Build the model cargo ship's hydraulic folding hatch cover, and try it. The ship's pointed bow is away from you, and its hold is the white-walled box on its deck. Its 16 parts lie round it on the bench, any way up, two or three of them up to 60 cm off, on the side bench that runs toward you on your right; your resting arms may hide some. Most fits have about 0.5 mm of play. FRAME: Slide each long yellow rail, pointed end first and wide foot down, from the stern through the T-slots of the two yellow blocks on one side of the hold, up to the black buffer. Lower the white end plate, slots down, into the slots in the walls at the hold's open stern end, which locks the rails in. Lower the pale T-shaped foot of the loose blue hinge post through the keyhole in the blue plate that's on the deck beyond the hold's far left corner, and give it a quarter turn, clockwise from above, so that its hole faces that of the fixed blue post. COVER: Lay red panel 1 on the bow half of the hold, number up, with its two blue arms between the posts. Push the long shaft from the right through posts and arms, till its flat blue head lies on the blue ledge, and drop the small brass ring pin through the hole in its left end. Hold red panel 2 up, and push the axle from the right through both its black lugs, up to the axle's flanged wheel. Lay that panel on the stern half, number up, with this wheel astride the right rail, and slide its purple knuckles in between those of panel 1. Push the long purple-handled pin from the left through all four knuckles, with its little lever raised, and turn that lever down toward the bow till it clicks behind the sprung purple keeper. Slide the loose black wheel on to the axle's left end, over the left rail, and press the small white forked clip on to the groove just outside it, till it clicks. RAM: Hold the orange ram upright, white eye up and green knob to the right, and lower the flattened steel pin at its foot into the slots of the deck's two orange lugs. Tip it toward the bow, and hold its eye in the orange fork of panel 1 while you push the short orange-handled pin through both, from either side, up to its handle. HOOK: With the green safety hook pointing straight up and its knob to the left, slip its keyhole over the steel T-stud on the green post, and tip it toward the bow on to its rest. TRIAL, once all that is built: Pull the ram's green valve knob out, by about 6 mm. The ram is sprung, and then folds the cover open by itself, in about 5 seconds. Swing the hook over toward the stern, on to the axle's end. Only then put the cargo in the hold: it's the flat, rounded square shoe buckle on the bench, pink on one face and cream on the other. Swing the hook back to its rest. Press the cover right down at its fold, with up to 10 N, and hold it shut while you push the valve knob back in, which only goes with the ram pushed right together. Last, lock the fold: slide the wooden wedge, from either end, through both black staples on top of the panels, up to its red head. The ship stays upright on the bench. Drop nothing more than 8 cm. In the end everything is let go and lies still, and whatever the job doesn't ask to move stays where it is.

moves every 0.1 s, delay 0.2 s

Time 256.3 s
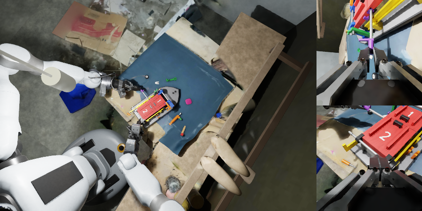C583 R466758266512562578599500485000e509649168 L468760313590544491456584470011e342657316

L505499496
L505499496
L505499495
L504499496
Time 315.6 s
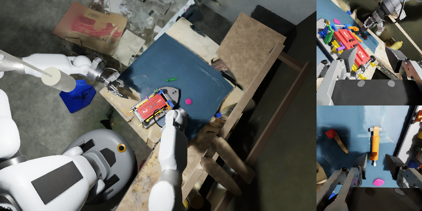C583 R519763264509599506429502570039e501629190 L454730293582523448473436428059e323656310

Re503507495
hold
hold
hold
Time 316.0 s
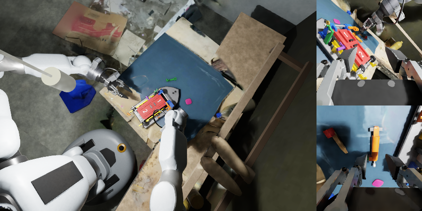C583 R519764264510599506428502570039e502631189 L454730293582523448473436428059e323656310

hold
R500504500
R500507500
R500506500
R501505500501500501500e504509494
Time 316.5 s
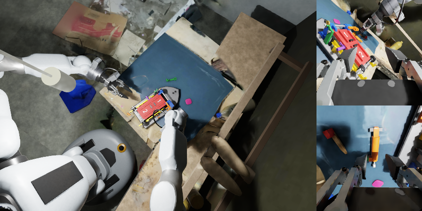C583 R519765264509599506428503570039e502632189 L454730293582523448473436428059e323656310

R501506501e505511492
R500506500
R500505502502500501500
R502505501
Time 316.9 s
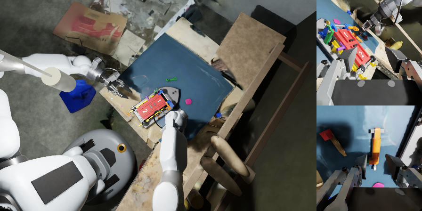C583 R519768264508599507428501570039e503635188 L454730293582523448473436428059e323656310

R502505500
R501506501
R501507501
R501505501e502509496
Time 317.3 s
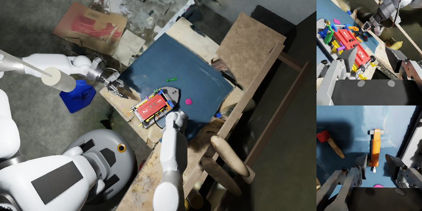C583 R519770264508599508428500569039e503637187 L454730293582523448473436428059e323656310

R501505502e502510496
R501506502501501501500
R501505501
R501505501
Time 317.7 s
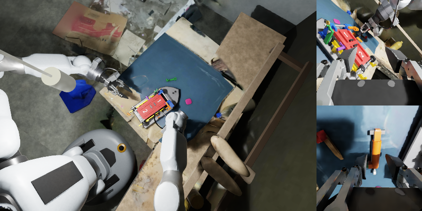C583 R519772264508599508428500570039e503640187 L454730293582523448473436428059e323656310

R501506502
R501506502
R500503501501500500462
R501501500501500500462
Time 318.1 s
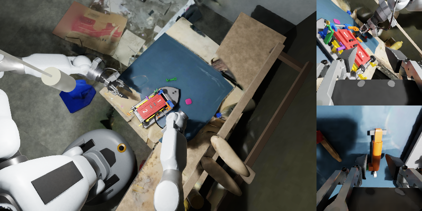C583 R520774264507599509428499570039e503642187 L454730293582523448473436428059e323656310

R500501500500500500474
R500500500500500500484
R500500500500500500484
R500500500500500500484
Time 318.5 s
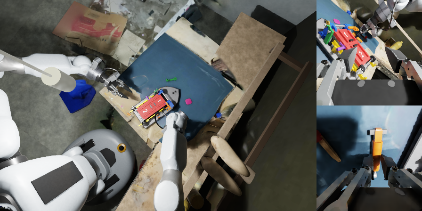C583 R520774264507599509428499570017e503641186 L454730293582523448473436428059e324656310

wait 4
R500485500 L506499496
R499470500501500500490 L513498492
R500474502 L512497492
R493476503508501498490 L518501489500500499471
R486472502513503497490 L526508486500500500471
R485472501511502498490 L524507485500500499480
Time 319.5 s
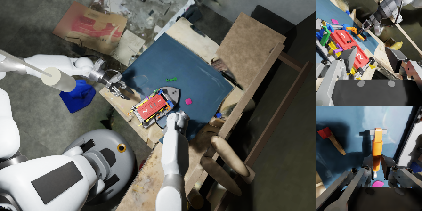C583 R520765265509599514429497571017e505635181 L458731290583524449474436428051e326658311

R478475503511501498490 L521507489500500500495
R474474504514502498490 L523510487
R475478502511501499490 L521508487
R473480504511501499490 L510504495
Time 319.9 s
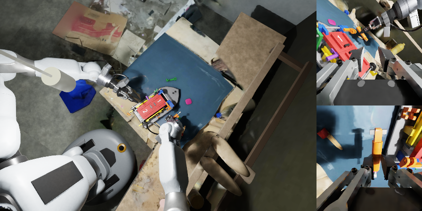C583 R514754266515594531432486572017e509629170 L469734283582523448473435429031e332663312

R472477507514503497490 L502501502
R474481504511502498490 L501500502
R471482505511501498490
R472478507514502497490
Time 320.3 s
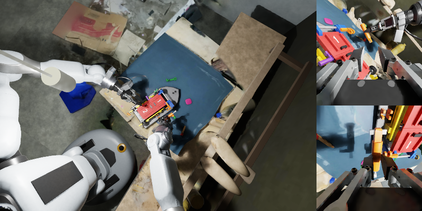C583 R504746267519587546434477572017e511627162 L471735281582523448473435429031e335666312

R471483504511501499490
R471485505511502499490
R471481509514503497490
R471486506511502498490
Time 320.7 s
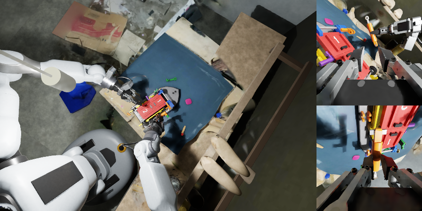C583 R496738271525576560436467569017e511629159 L471735282582523448473435429031e335665312

R471490509510501499490
R476489513511502498490
R476491512510502499490
R484495507506501499490e500527499
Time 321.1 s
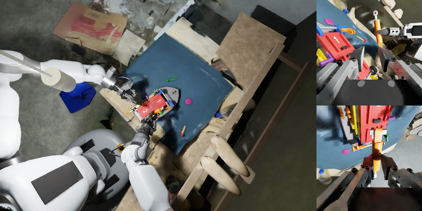C583 R486732275530563571437457565017e511634161 L471735282582523448473435429031e335665312

R493501509505501499490e500532493
R499504511505502500490
R501504512504501500490
R502502511504501500490e498524495
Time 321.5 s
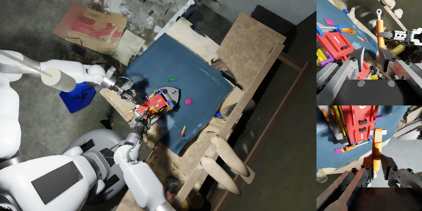C583 R481731279532557576437453562017e511643162 L471735282582523448473435429031e335665312

R502501510504501499490e498528491
R502503507503502500490
R502502507503501500490
R502501508503501499490e496522494
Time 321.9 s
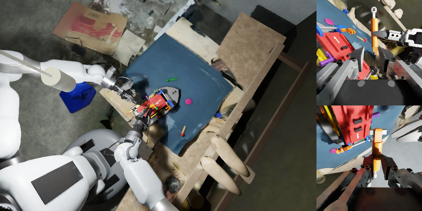C583 R481733282533553578437451560017e510652162 L471735282582523448473435429031e335665312

R502500507e496525490
R502501502
R503498502
R502499501
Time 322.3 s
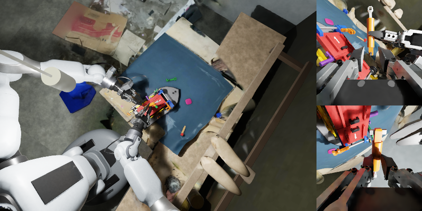C583 R481733285533551579437450559017e509658160 L471735282582523448473435429031e335665312

hold
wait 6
L505502497
L510504494
L509503493
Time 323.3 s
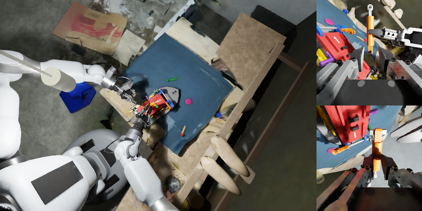C583 R482733285534551579437449559017e509658160 L472735282582523448473435428031e335666312

L507502496
L507502497
L507502496
L504501497
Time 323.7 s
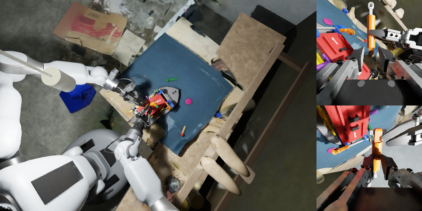C583 R482733285534551579437449559017e509658160 L475736279582523448473435429031e338668312

L504501497
L505502496
L506502495
L504501498
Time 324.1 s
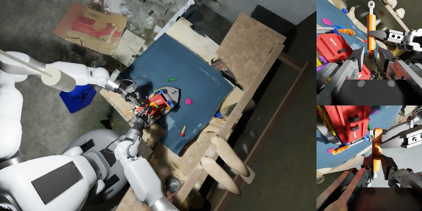C583 R482733285534551579437449559017e509658160 L477737278582523448473435429031e339669312

L502500500500500500469
L501500500500500500469
L500500500499500500481
L500500500499500500484
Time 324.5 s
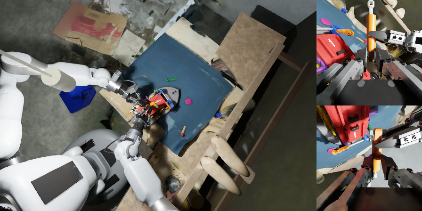C583 R482733285534551579437450559018e509658160 L478737278582523448473435429017e340669312

L500500500500500500484
L500500500500500500484
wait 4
R500500500500500500518
R500500500500500500517
R500500500500500500514
R500500500500500500505
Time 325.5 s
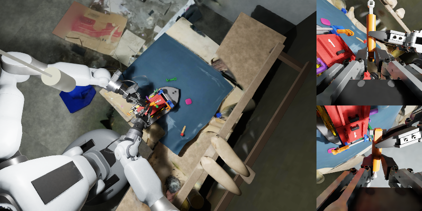C583 R482733285534551579437450559030e509658160 L478737278582523448473435429017e340669312

hold
hold
hold
R499501500497494505500
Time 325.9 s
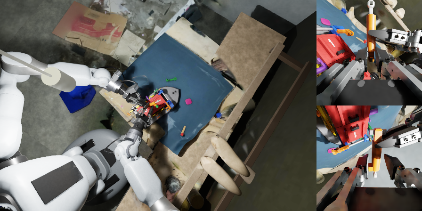C583 R482733285534551579437450559034e509657158 L478737278582523448473435429017e340669312

R498501500494488509500
R505496501495488509500
R505496502494487509500e504487478
R505498500493487509500
R507497502494488509500
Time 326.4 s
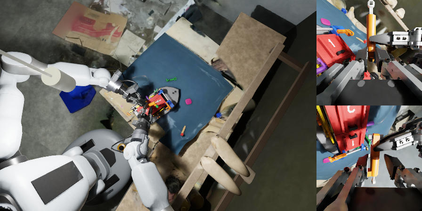C583 R479734284509562578433446551034e511653151 L478737278582523448473435429017e340669312

R506498502494488509500
R508499501494488509500
R508499501494488509500
R508499502493488509500
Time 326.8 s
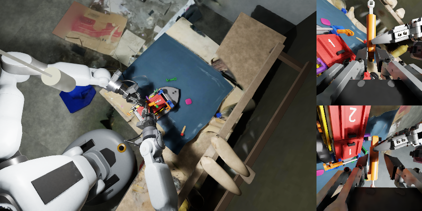C583 R477734283484569570432440543034e512648149 L478737278582523448473435429017e340669312

R507499503493487509500
R508499503494488509500
R509500503496494505500e499489518
R509501503e500490509
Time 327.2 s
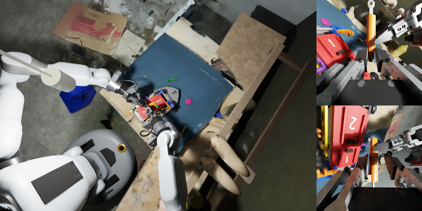C583 R477733283460572557433434535034e512645154 L478737278582523448473435429017e340669312

R504501500
hold
hold
hold
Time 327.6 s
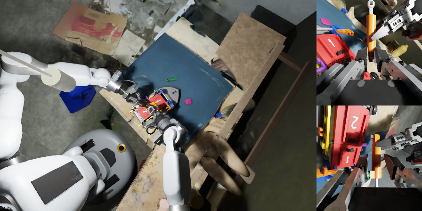C583 R479734283459572556433435536034e512643158 L478737278582523448473435429017e340669312

R500500501
hold
R500501501500500500467
R500501501500500500467e500495503
R500500500500500500478e500495502
R500500500500500500483
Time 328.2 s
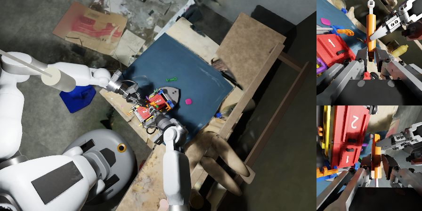C583 R479734284459572556434434536018e512642158 L478737278582523448473435429017e340669312

R500500500500500500483
R500500500500500500483
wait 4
L500500500500500500514
L500500500500500500513
L500500500500500500510
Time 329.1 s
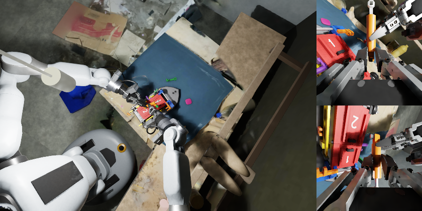C583 R479734284459572556434434536018e512642159 L478737278582523448473435429018e340669312

hold
hold
hold
hold
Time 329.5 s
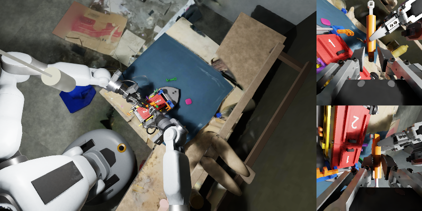C583 R479734284459572556434434536018e512642159 L478737278582523448473435429028e340669312

L493499504
L488497507
L487497509
L492498503
L494499503
L493498503
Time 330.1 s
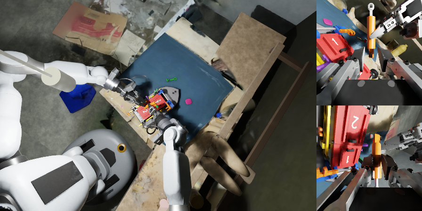C583 R479734284459572556434434536018e512642159 L474736280582523448473435429028e337667312

L492499505
L493499504
L494498504
L493498504
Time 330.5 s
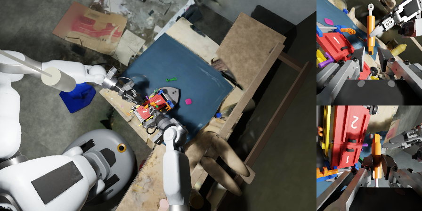C583 R479734284459572556434434536018e512642159 L472735282582523448473435429028e335666312

L495498503
L498499501
hold
hold
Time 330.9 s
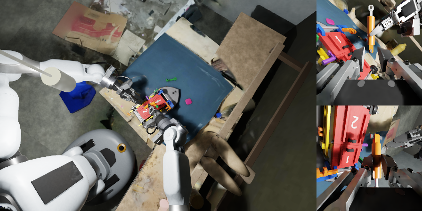C583 R479734284459572556434434536018e512641158 L470735283582523448473435429028e333664312

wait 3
R504493496502503493490 L488498500506503501500
R508486491503505485490 L477495500512506502500
R506493484503504483490 L475504498515507502500
R505505482504504484490 L476517492516507501500
R501509485501502491490 L484515493509504501500
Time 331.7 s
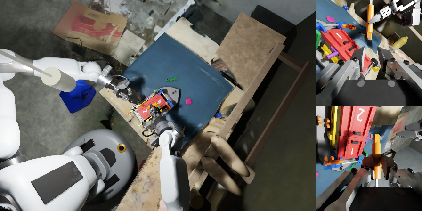C583 R484731282476575562425446538018e512638153 L462735283578533446469446422028e330660312

R500511486501502491490e500497494 L485515494509505501500
R508514487503504485490 L481523493514507501500
R501514487501503490490 L486517495509504501500
R499515488501503491490 L487517493509504501500
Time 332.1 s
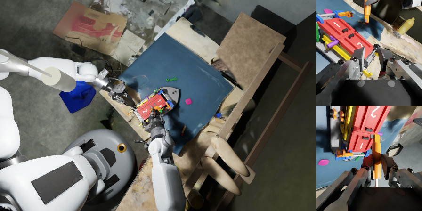C583 R488735277495575566418459541018e513637149 L454744281573544447463460416028e327658311

R507516488503504486490 L482525493514506501500
R499515488501502491490 L486518493509505501500
R498517489501503491490 L488517493509505501500
R506518491503505486490 L484525493514506502500
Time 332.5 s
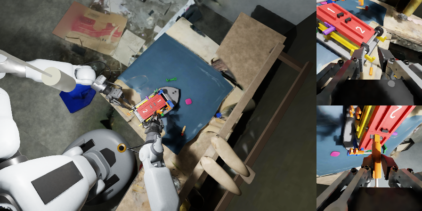C583 R490741273509573567415470544018e512640149 L448752278568552448458471414028e325656310

R498518489500502492490 L488518493509504501500
R497517492500502492490 L490516492507504501500
R504514496502504489490 L490520495510505501500
R498519493501503491490 L489520492509505501500
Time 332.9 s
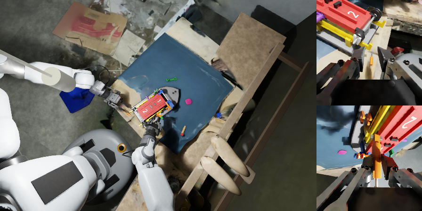C583 R494745271526567570414483548018e512644152 L443760277564561453452484414028e324656310

R499512495500502494490 L495512494505503501500
R499510497500501495490e498505513 L498510496504502501500
R501509500501501495490 L500511497505502500500
R500511498500502495490 L500511496505503500500
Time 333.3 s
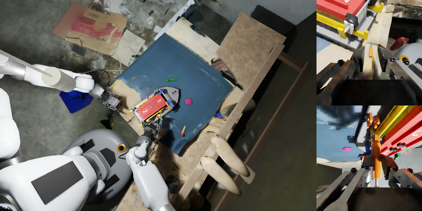C583 R493750270535563570414491550018e511649158 L440766276560566456448491415028e325657310

R500509498500502495490 L500510496504502501500
R499507499501501496490 L500508498503501500500
R500507499501501497490 L500507497503502500500
R501508499500501497490 L500508497504502500500
